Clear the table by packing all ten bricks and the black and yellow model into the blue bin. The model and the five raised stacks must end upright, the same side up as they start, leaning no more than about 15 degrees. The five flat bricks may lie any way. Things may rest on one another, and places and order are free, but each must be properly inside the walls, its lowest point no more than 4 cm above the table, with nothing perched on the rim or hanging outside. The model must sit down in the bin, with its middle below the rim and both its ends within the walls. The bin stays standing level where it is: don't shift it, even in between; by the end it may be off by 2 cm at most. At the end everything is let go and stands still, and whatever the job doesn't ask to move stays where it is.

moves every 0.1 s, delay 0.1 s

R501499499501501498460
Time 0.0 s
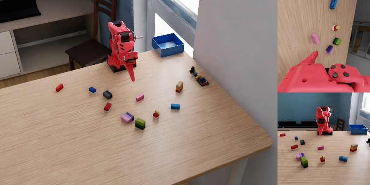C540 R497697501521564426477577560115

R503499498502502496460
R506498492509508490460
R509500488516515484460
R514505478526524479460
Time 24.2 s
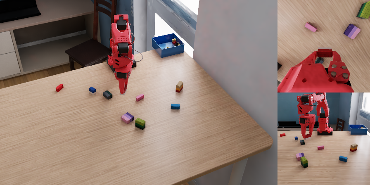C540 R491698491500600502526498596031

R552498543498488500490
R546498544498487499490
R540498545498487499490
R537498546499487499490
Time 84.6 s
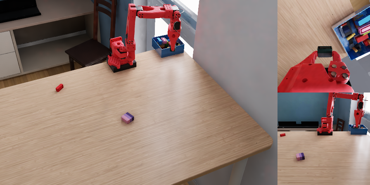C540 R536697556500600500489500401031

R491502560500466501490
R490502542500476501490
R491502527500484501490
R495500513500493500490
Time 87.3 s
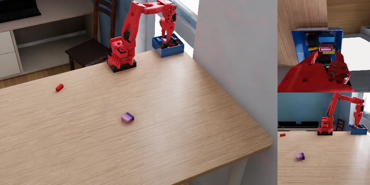C540 R531703579500600500535500406038

hold
hold
hold
R502493499
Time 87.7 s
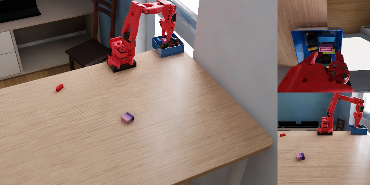C540 R531704579500600500535500406038

R502488496
R503484491500505500500
R504481486500509500500
R507488469500520500506
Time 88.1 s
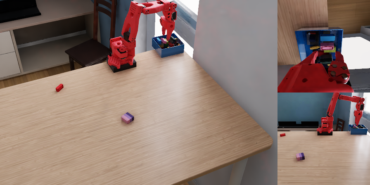C540 R531700577500600500532500405038

R509497454500529500506
R504501441500537500500
R500499437500541499500
R494498438500542499500
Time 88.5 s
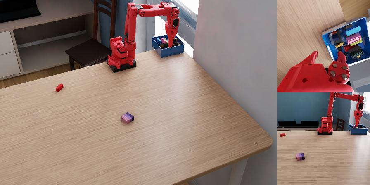C540 R533698558498600500488500401043

R489499441500543499500
R483499445500543499500
R479499448500543499500
R475499452500543499500
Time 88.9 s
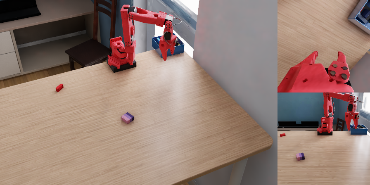C540 R528698534499600501433500426043

R472500455500543500500
R469500459500543499500
R466499461499542499500
R462499464500543500500
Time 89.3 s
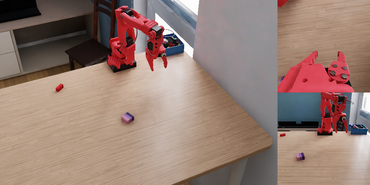C540 R516698516499600501402500478043

R460499467500543500500
R456499472501543500500
R453499476501543501500
R449500480501543500500
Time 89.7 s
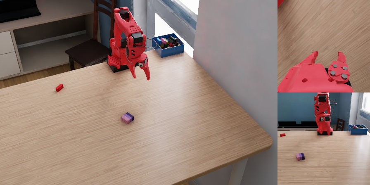C540 R499698503501600500408500539043

R446500482501543500500
R442500488501543500500
R440500493501542500500
R437502501502543500500
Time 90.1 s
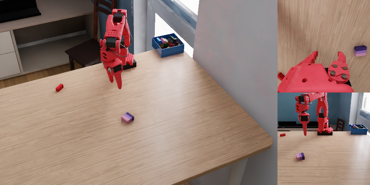C540 R476698496500600499447501585043

R434504506502543499500
R432509516502543499500
R431512523501542499500
R439513528501537499500
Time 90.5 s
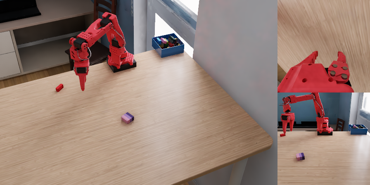C540 R448700499500600499506501600043

R448514530502532499500
R465511523501522499500
R478510518501514498500
R489505509501507499500
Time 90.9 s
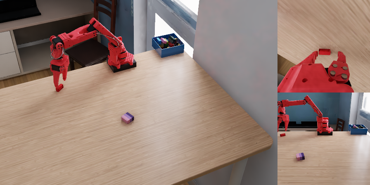C540 R429705508499600499544501590043

R495503504500503500500
hold
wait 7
R501506502501499499500
R502511503501498498500
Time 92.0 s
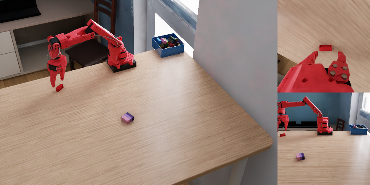C540 R427706510500600500548500588043

R502514502
R500514501
R500510500
R500507500
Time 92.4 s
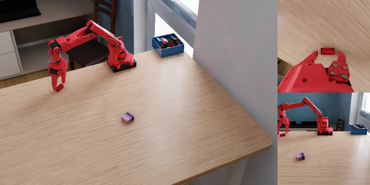C540 R428711511502600501547499588043

R500504500500500501460
R500502499500499501460
R500500499500499501469
R500500499500499501470
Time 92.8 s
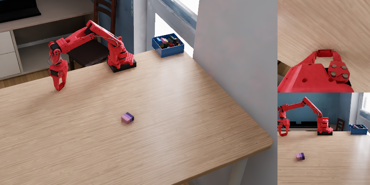C540 R428713511502600501547498588031

R499500499500499501470
hold
R499492499499500501490
R498484499
R507471493500499501490
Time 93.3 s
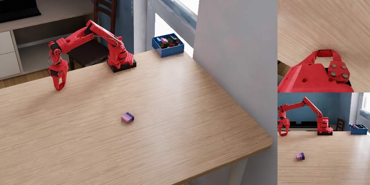C540 R428712511502600501547498588031

R514458487
R532463477499496502490
R548474470499493501490
R563487472500490500490
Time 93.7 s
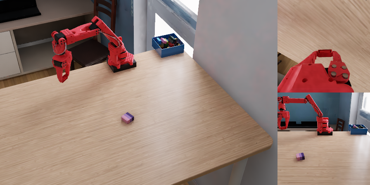C540 R437699505501600500546500589031

R569494475499490501490
R570498484499489501490
R569498490499489501490
R566498499499490500490
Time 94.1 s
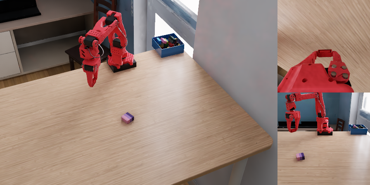C540 R464697497501600501534498594031

R564499504499489500490
R559499510499489500490
R557499515499489500490
R553498521499490500490
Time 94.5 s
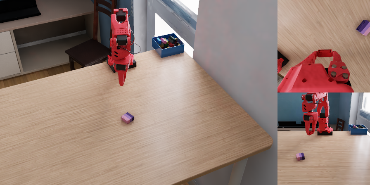C540 R490697499500600502521498598031

R550498525499489500490
R546499529499489500490
R544499532499490500490
R541499535499490499490
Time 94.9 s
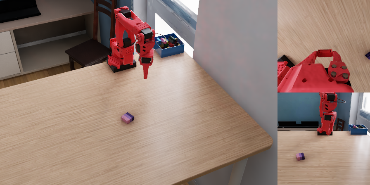C540 R510697510499600502509498600031

R539499537499489499490
R534499541500489500490
R531500545500489501490
R526500550500489501490
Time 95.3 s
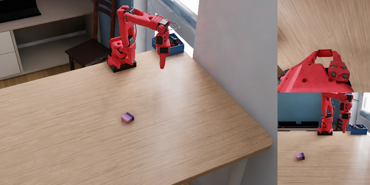C540 R525697526500600501495499600031

R522499553500489501490
R517499557500489500490
R513501560500490500490
R506502564499490501490
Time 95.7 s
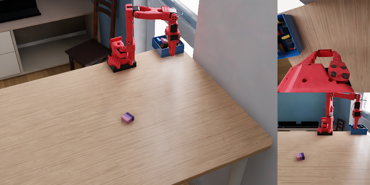C540 R534697548502600500482500598031

R500502566499490502490
R493503560499490501490
R489503554499491501490
R490502538499494501490
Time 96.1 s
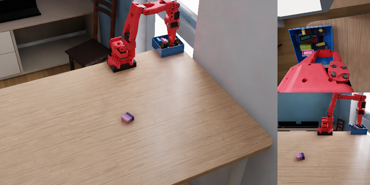C540 R535698573501600501471500596031

R492502525499496501490
R495501511
R497501505
R498500501
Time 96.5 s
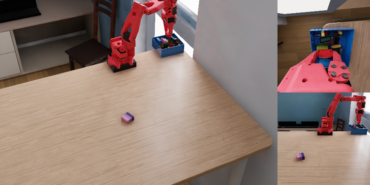C540 R533699582501600501466500594031

R497499500
R498499500
R498499500
hold
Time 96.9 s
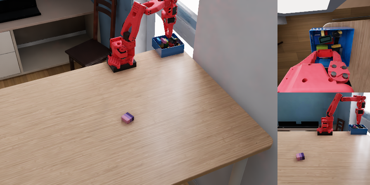C540 R533699582500600500466500594031

hold
hold
hold
R499505501501498499490
R500509502501497498490
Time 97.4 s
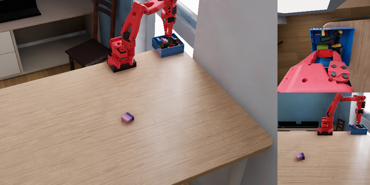C540 R532699582500600500466500594031

R500512502501497499490
R501512501500499500490
R499508500501500499506
R499504500502501498500
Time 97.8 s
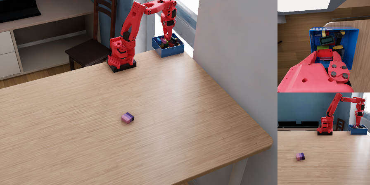C540 R532703582500600499465500594031

R499503500501500498508
R501502501
R501501501501500499514
R501501501501500499506
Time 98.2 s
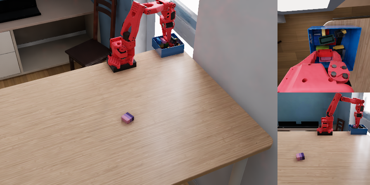C540 R531704582500600500465500594033

hold
hold
hold
hold
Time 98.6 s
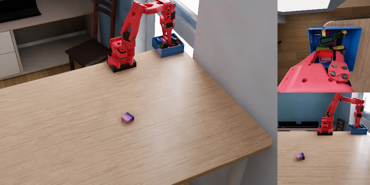C540 R531705582500600500465500594038

hold
hold
R500493501
R499487501
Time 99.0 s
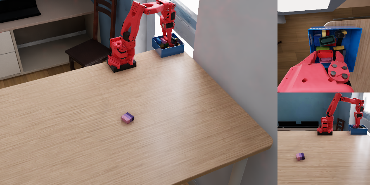C540 R531705582501600500465500594038

R501482496
R503479490500501500500
R504487476500506499506
R503497462501509499506
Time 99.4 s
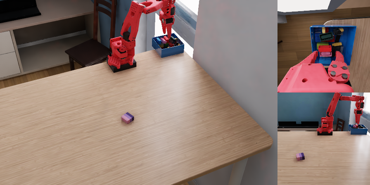C540 R531698580501600501466500594039

R500501449501513499500
R498500443501516498500
R496500443501517497500
R493500446500517497500
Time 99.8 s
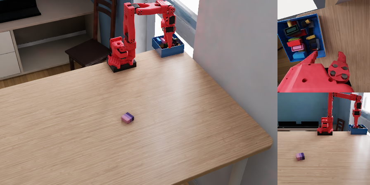C540 R531698560503600501484499599043

R492499450500518497500
R492499452499518497500
R492500453499517497500
R491500453499517498500
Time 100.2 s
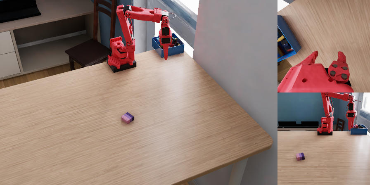C540 R528698539507600500508500600043

R490500451498518498500
R491499449498518498500
R488500446497517499500
R485501444497517499500
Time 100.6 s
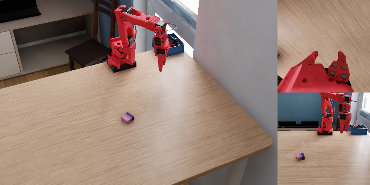C540 R523698520509599495531502595043

R478503441497518499500
R473505438497518500500
R464509437498518501500
R457511437499517502500
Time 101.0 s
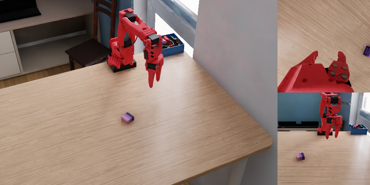C540 R515699495508599488553506584043

R453513444500516502500
R453514452500513502500
R464513468500509501500
R475511481499506501500
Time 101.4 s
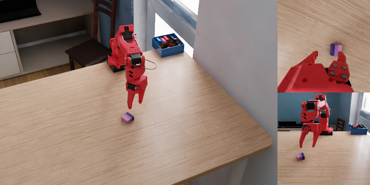C540 R498703472504598482569511572043

R487506492
R493504498
R497502501
R497502502
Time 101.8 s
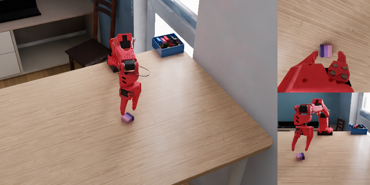C540 R494705468503598480571512569043

R496501502
R496501502
R497500501
R498501502
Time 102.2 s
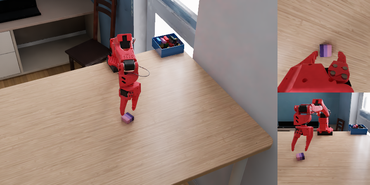C540 R494705468503598480571512569043

hold
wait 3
R499507500
R498513500501500500500
R498515499
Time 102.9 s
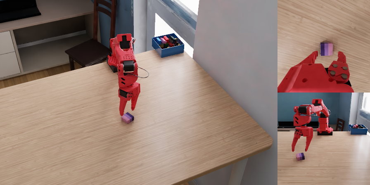C540 R493707469503598483571510570043

R499515499500501500500
R500512500
R500509499
R500504498499500500460
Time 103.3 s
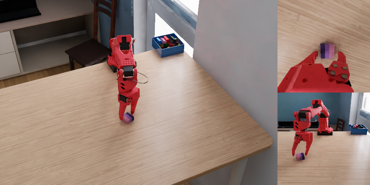C540 R493712469502599484571510570043

R501503499499500500460
R501502499499500500469
R501502499500500500472
R501501499500500500472
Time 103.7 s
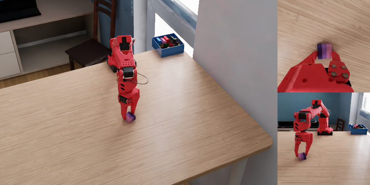C540 R492712469502599483571510569029

R500502500500500500472
R501502500
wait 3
R501491499
R502482499498500500490
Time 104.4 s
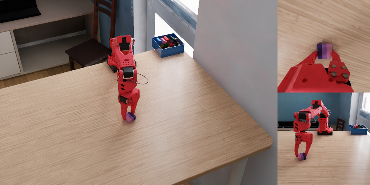C540 R492712469502599483571510569029

R511468508499494500490
R519457517500489501490
R536461536499477501490
R547471552498466501490
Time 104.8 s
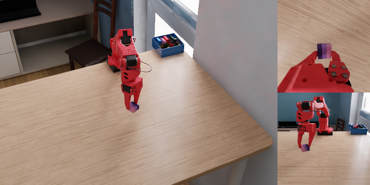C540 R497701474503599485564510576029

R549482565497457501490
R545490572497452500490
R535496571497452501490
R527496565497453500490
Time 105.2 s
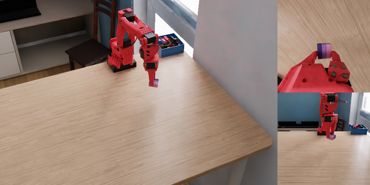C540 R515697500508599489509510599029

R518497559498454501490
R513498557499453501490
R510498553499454501490
R509498550499454501490
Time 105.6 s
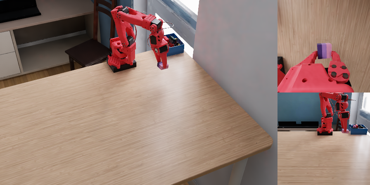C540 R524696524513599494446512583029

R511498548498454500490
R513498548498454499490
R513499550498454499490
R512500553498454500490
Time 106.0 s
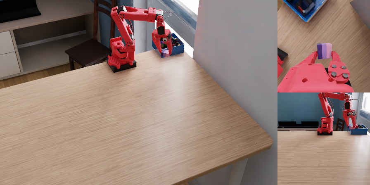C540 R528696545513599500406512531029

R509501552498459500490
R508501550499463499490
R505501537500474498490
R503500526500483498490
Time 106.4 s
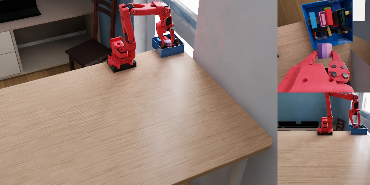C540 R531698564510599504403511477029

R502499514500491499490
R501498506501497499490
R500498502
R501497502
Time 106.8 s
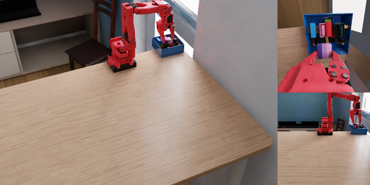C540 R532698569510599505406511467029

R501497502
R500498502
R500498501
hold
hold
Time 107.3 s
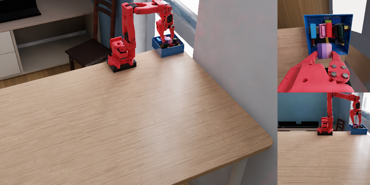C540 R531698569509599505407511466029

hold
R500505499500500501490
R500511496499500501490
R500516497
R498520497
R498518497
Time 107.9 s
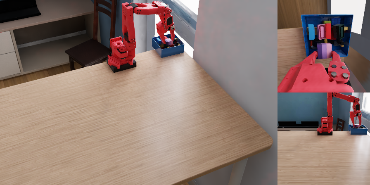C540 R532701570512599506407513465029

R498514498
R498510501499501502506
R496509502
R497506500500501500508
